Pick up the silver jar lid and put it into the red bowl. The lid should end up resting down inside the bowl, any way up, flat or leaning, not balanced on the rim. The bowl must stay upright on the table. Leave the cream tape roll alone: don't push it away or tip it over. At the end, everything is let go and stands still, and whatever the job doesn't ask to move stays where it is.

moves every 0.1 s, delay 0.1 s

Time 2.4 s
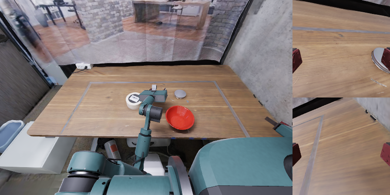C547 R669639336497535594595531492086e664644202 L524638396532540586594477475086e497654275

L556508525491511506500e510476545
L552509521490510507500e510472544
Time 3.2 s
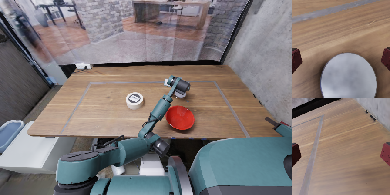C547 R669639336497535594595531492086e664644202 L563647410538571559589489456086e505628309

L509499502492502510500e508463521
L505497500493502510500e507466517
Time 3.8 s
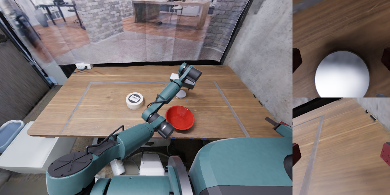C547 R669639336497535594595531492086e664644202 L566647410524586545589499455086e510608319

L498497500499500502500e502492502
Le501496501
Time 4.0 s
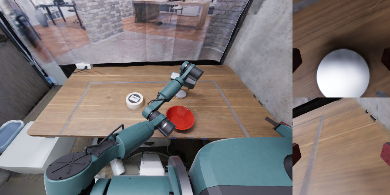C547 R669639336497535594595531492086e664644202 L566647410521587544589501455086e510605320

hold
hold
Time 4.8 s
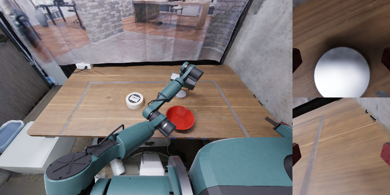C547 R669639336497535594595531492086e664644202 L566649409521588543589500455086e510606320

L500508499
L500507499
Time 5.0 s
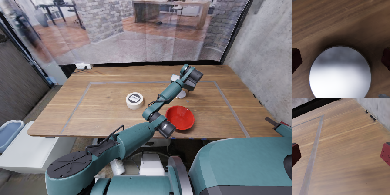C547 R669639336497535594595531492086e664644202 L567651408521588543589500455086e510607319

L500511499
L498512498
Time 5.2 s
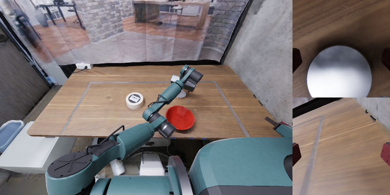C547 R669639336497535594595531492086e664644202 L567652408522588543589500454086e510608319

L498510497
L498507495
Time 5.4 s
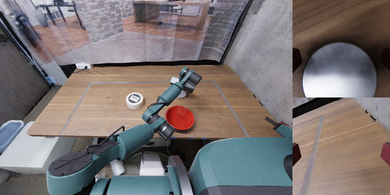C547 R669639336497535594595531492086e664644202 L566655408522588543589500455086e510610318

L497505494
L496504493
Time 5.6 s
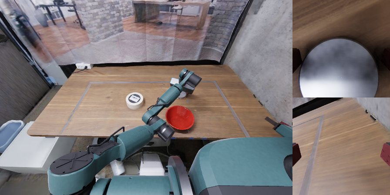C547 R669639336497535594595531492086e664644202 L566656407522588543589500455086e510612317

L496502493
L496502493
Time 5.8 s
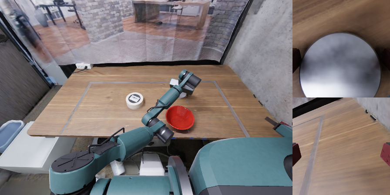C547 R669639336497535594595531492086e664644202 L565656405522588543589500455086e509615316

L497501494
L497501495
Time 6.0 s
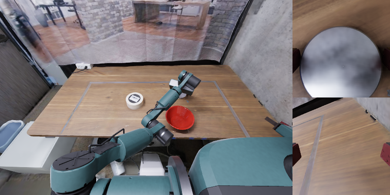C547 R669639336497535594595531492086e664644202 L564656404522588543589500455086e509617315

L498501496
L499501498500500501493
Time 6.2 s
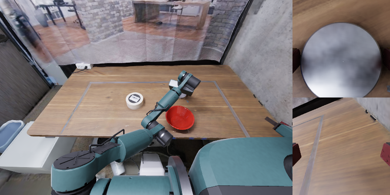C547 R669639336497535594595531492086e664644202 L564657403522588543589500455086e509618315

L499500500500501501493
L500499500500501500485
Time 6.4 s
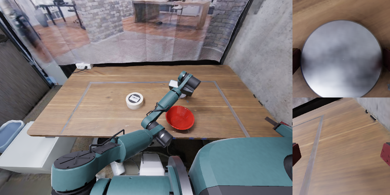C547 R669639336497535594595531492086e664644202 L564657403521588543589500455084e508618315

L500500500500500500493
L500501500500500500493
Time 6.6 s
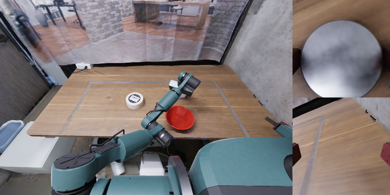C547 R669639336497535594595531492086e664644202 L564657403521588543589501455083e508618315

L500496500500500500493
L500491500
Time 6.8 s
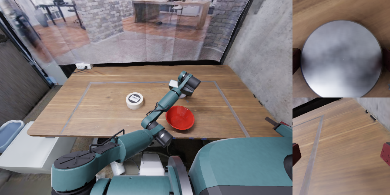C547 R669639336497535594595531492086e664644202 L563657403521588543589501455083e508618315

L500488500
L500486500
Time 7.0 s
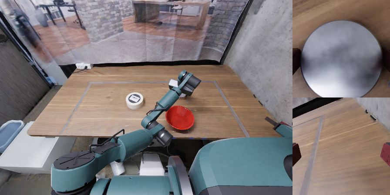C547 R669639336497535594595531492086e664644202 L563656403520588543589502455083e508618315

L500489500
L500489499
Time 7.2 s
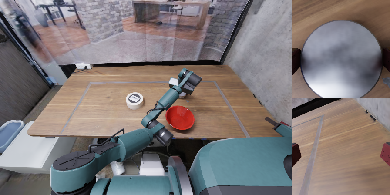C547 R669639336497535594595531492086e664644202 L563652403520588543589502455083e509616316

L500487498
L500490499
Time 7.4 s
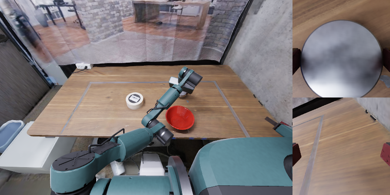C547 R669639336497535594595531492086e664644202 L563650402520588543589501455083e509616316

L500490499
L500487498
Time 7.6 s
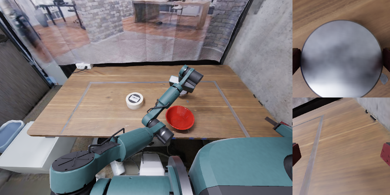C547 R669639336497535594595531492086e664644202 L563648402520588543589501455083e509615316

L500490498
L500490497
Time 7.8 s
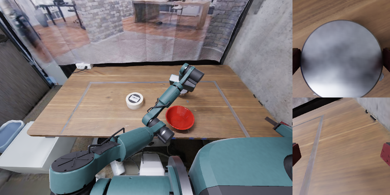C547 R669639336497535594595531492086e664644202 L563645402520588543589501455083e510614316

L499488496e506497498
L499490497e506497497
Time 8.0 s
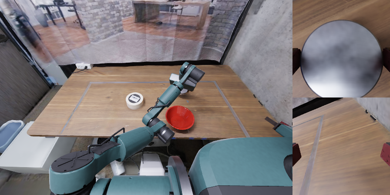C547 R669639336497535594595531492086e664644202 L563643401520588543589501455083e510614316

L500491497
L499489495
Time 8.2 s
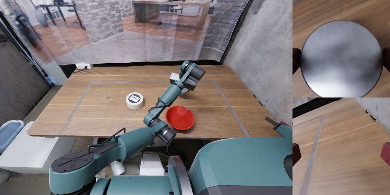C547 R669639336497535594595531492086e664644202 L563641400521588543589501455083e511613316

L499493497
L500498499
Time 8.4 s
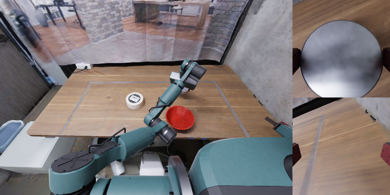C547 R669639336497535594595531492086e664644202 L562639399521588543589501455083e512613316

hold
hold
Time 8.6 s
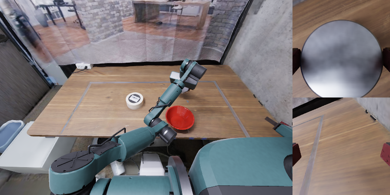C547 R669639336497535594595531492086e664644202 L562638399521588543589501455083e512613316

L499500499e500501500
L497499494501500501490e499506498
L495498487501499502490e498511495
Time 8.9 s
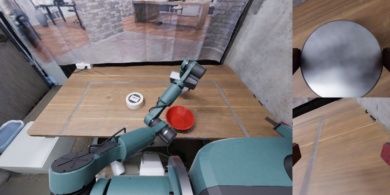C547 R669639336497535594595531492086e664644202 L562638398521588543589501455083e512613315

L493500478501499503490e498517492
L492500471502499503490e497523489
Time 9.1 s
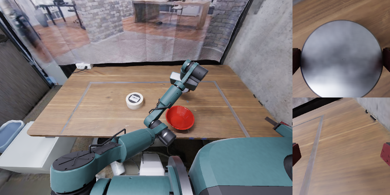C547 R669639336497535594595531492086e664644202 L561637395519588544589503455083e511616314

L492499464502499502490e496525486
L491500457e496527483
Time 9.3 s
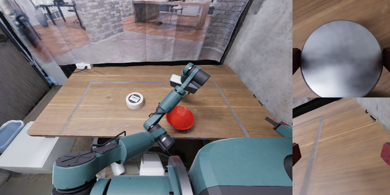C547 R669639336497535594595531492086e664644202 L559636388517587546590506456083e511621312

L490503451e496528481
L490504448e496528479
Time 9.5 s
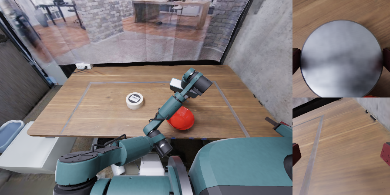C547 R669639336497535594595531492086e664644202 L557636379516587547590507456083e510626308

L489504447499501499490e496526478
L489505449498501498490e496523478
